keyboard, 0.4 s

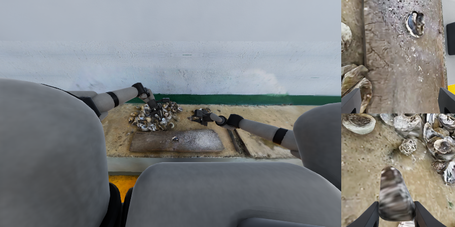R 157 504 442, -70 57 43, 15 -47 87, 28. L -63 476 418, 48 75 -46, -6 -49 -87, 62. Base. Camera 612, 0 72 70, 100 0 0

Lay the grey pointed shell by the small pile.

R> d50 f8 w10 k6 e9 j1 x28 L> a1 f5 w7 i6 e9 j1
